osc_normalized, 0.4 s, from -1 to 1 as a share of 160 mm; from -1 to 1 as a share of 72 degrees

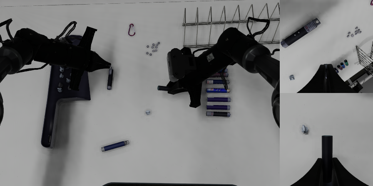R 381 -30 54, -10 61 -79, 99 12 -3, 12. L 436 151 90, 19 -65 -73, 81 -32 49, 2. Camera 0 -18 863, 41 8 -91, 3 -100 -8

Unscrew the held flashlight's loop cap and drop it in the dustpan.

[-0.340, -0.548, 0.000, -0.236, -0.013, -0.055, 1.00, 0.169, 0.340, -0.052, 0.315, -0.166, -0.271, 1.00]
